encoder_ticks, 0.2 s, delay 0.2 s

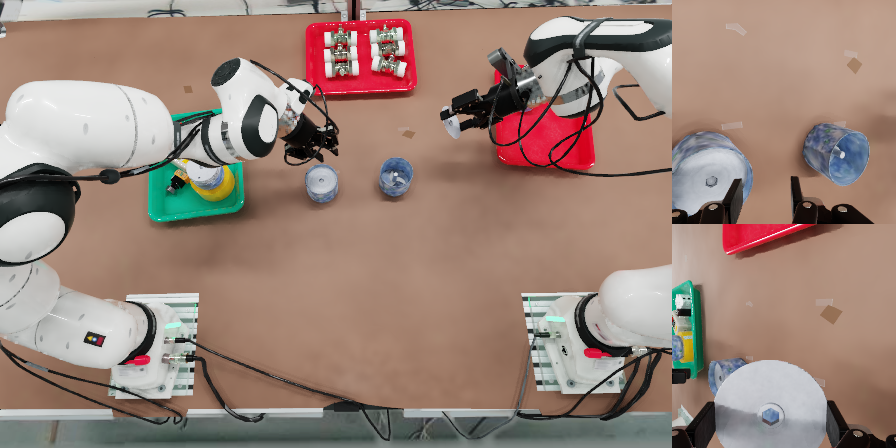R joints -12 8 30 -134 66 136 -38, 476 -230 176, 0 73 -68, 5 -68 -73, 83. L joints -18 15 -26 -128 -40 154 -14, 415 74 148, -2 -48 -88, 13 -87 47, 41. Camera -62 34 1051, 31 2 -95, -2 -100 -3
1912,2143,2390,519,2802,3591,1618,83,1846,2217,1756,586,1587,3804,1887,41

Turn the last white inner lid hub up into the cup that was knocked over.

1909,2189,2434,537,2999,3538,1472,72,2018,2197,1654,561,1097,3696,2391,40
